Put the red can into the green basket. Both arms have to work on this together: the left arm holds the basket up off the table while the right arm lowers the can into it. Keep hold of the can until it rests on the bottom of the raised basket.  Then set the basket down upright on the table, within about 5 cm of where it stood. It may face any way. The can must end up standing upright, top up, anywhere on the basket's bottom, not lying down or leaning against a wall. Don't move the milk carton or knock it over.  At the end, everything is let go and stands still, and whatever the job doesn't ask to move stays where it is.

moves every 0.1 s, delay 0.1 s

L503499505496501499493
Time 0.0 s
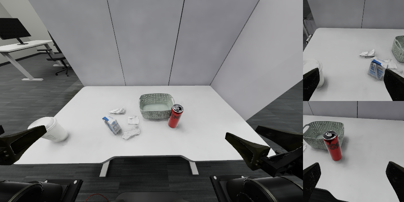C544 R566553275481548586598502521100 L422546273502548588600498499100

L505499510493502498493
L511497521487503495490
L516495530483503494493
L521494537481503493489
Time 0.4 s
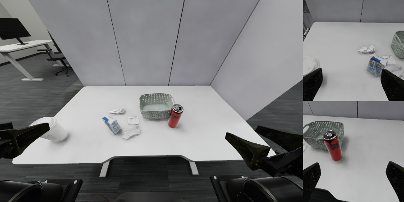C544 R566553275481548586598502521100 L423546276504558582600497498089

L524494540482503493492
L520495531487503494500
R500501502 L521497531489501495493
R499501503498499500500 L521499533488500497493
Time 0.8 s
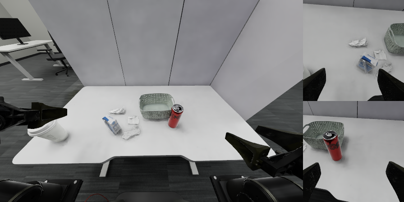C544 R566553275481548586598502521100 L429545286512572568599489495080

R499501504 L521500536488499497500
R498502509496499500500 L524503536488500498492
R498503513495498500500 L527505536488500497492
R497503516494498500500 L529506535488500496500
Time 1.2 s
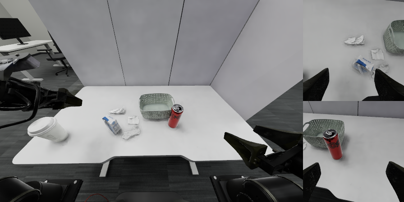C544 R566554276480551584598503522100 L436547298512583555599487497068

R495505520493497499500 L530509535489500497493
R494507523492496498500 L532511533489500497493
R492508524492495498500 L532512532490500497500
R489508525492494497500 L532515530490500498493
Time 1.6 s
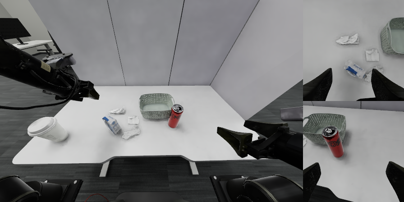C544 R564556282477558578597504525100 L444551310514590542599485499059

R488509526491495497500 L533515529491499498493
R487508526492495497500 L533517527491499498500
R483506526493494496500 L533519525491499499500
R481504527495494496500 L533520523491499499500
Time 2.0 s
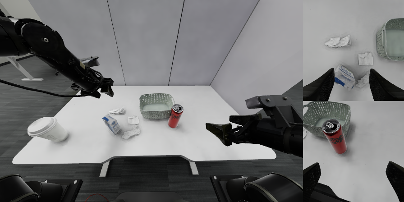C544 R560560288474568568595504532100 L454556320514593533599485501053

R481504527495494496500 L533521522491499499500
R479504527496494497500 L533522520491499500500
R476504525496493497500 L533524519491499500500
R474504524497492497500 L533524517491499500500
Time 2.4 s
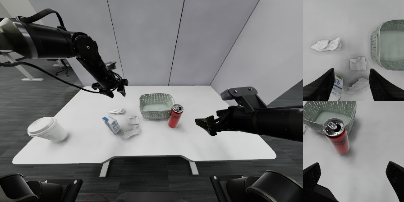C544 R555563295474574562593502537100 L462562327514596525599485503053

R474504523498493497500 L532525514492499500500
R476503520499494498500 L529522511493499500500
R479502518499495498500 L526520509494499500500
R482501515499496499500 L522516507495499500500
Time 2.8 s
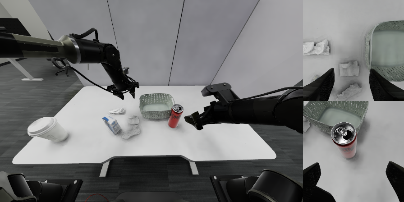C544 R547566301472579555589501546100 L473571333512598517599487505053

R485501513500497499500 L518513505496499500500
R487500511 L515510503496500500500
R489500510501498500500 L512509501497500499500
R491499509 L511507500
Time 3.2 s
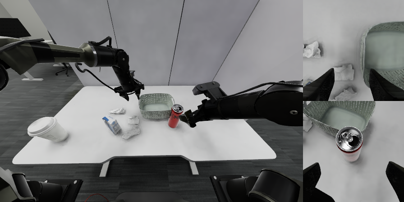C544 R543567304471580552588500548100 L478576336511598513599488506053

R491498508501498500500 L510507500497499499500
R491499508 L511506502
R491499508501498500500 L511506501
R491498508501498500500 L510506500
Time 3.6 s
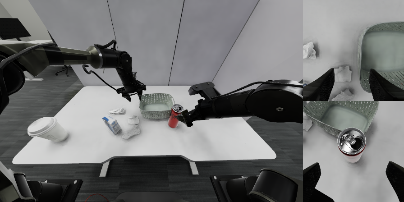C544 R541569305471581550587500549100 L480578337512599512599488506053

R493497507 L507504499
R495497505 L505502499
R496497505 L505500499
R497498504 L504500499
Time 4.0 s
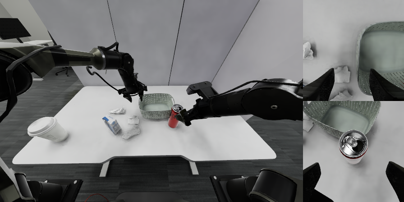C544 R540569306471582550587500550100 L481579337511599511599488506053

R497498504 L504500499
R497498504 L503501499
R498498503 L502500499
hold
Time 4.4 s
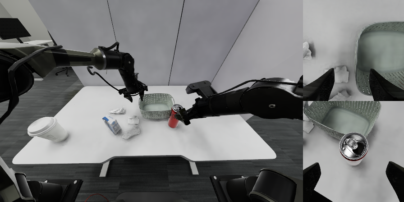C544 R539568307471581550586500550100 L482579337512599511599487507053

hold
hold
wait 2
R499507503 L503505502499500501500
R498514506 L505509503
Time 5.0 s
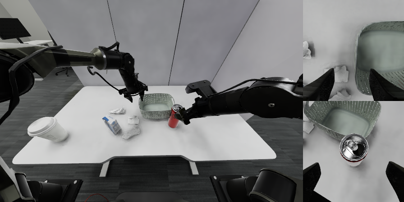C544 R539568307470581551586500551100 L482579337512599511599487507053

R495526512 L507517505
R493536515 L508524507500501501500
R496528511 L507518507
R495527513 L506519507
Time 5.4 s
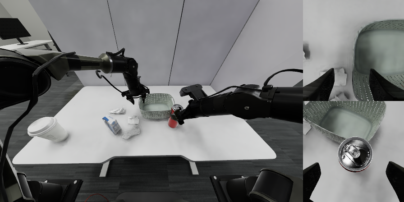C544 R536575311470581551586500552100 L484585338511599508599489507053

R494528515 L505520508
R494530515 L504521508
R495527513 L502521506
R498519509 L501517503
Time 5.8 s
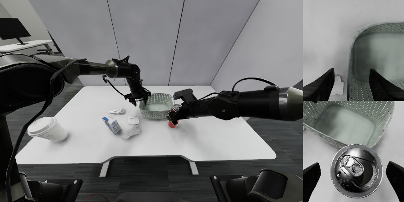C544 R533584317470581551585499553100 L486591339511599509599488506053

R500514505 L500512502
R501508502499501500460 L500507502501501500460
R502504500499501500460 L499504501501501500460
R503503499499501500464 L499503501501501500462
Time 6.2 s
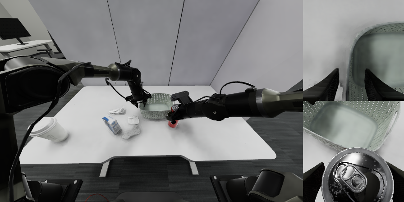C544 R532588319470581551585499553076 L486594340511599509599488506028

R503502499499502500484 L499502501501500500481
R503502499499502500493 L499502501
R503502499499502500494 L498502501
R503502499499501500494 L498502501
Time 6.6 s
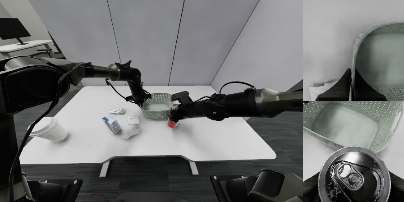C544 R532588319470581551585499552056 L486594340511599509599488506002

R502498499499501500504 L498500501
R502494499 L499499501
R501483498 L499495500
R501472499 L499491500
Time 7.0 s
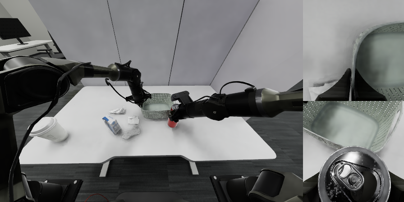C544 R532587319470581550586499552056 L486594340512599509599488506002

R501460500 L499487500
R500454499 L499482500
R500463498 L500481501
R500463497 L500478502
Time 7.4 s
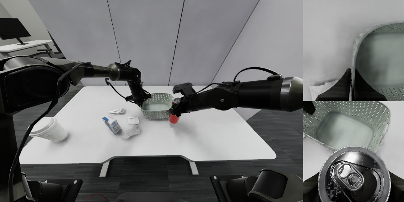C544 R532576319471581550586499551056 L486594339511599508599489506002

R499460497 L501475503
R499464497 L501476504
R499462497 L501475503
R499462496 L501475503
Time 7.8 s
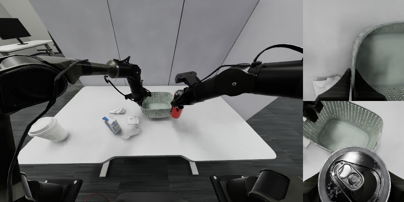C544 R533566320471581551586499550056 L486590339511599508599489506002

R499464496 L501477503
R499467496 L501477503
R499471496 L500479502
R499474496 L500480502
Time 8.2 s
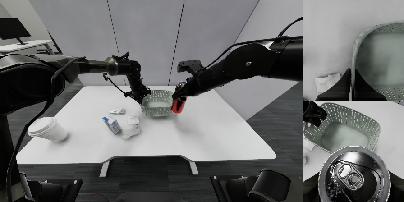C544 R532556320472582551587499550056 L486587340511599508599489506002

R499478496 L501481502
R499481495 L501482503
R499483495 L501483503
R499484495 L501484502
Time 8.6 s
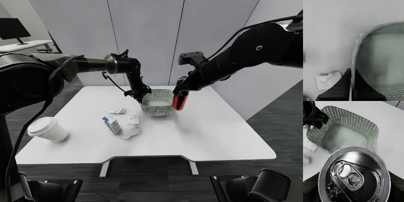C544 R532551321472582550587499550056 L486585340511599508599489506002

R499485496 L500484502
R499484496 L500484502
R499485496 L500483502
R499488496 L501484502
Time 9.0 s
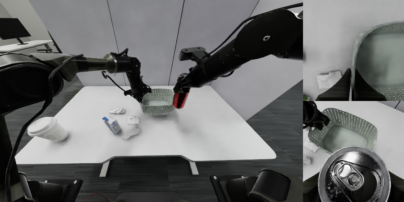C544 R532547321472582550587499550056 L486584340511599507599489506002

R499491496 L501486502
R499493495 L501486503
R499494496 L501487503
R499493496 L501487502
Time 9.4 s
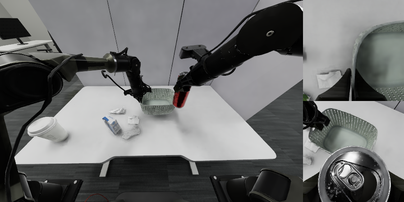C544 R532546320472582550587499550056 L486583340511599508599489506002

R499494497 L500490502
R500496498 L500493501
L500497500
hold
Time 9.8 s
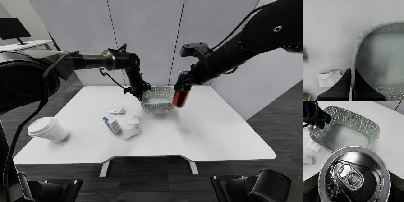C544 R532545320471581550586499551056 L486580340511599509599488506002

hold
hold
R496499506500498500500
R493498512500497500500
R486497524500492499500
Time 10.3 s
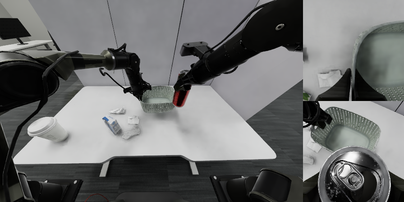C544 R531544320470581551585499552056 L486580340511599509599488506002

R482500533499488499500
R483501531498488499500
R482502532498486499500
R481502534498484499500
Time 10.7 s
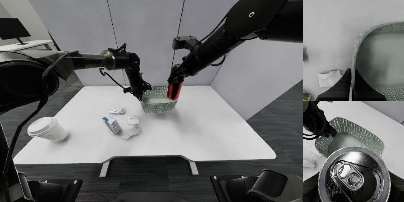C544 R526542329464581547578499562056 L486580340511599509599488506002

R483503531499485499500
R484516528498487499500
R485527527498489499500
R487531525498492499500
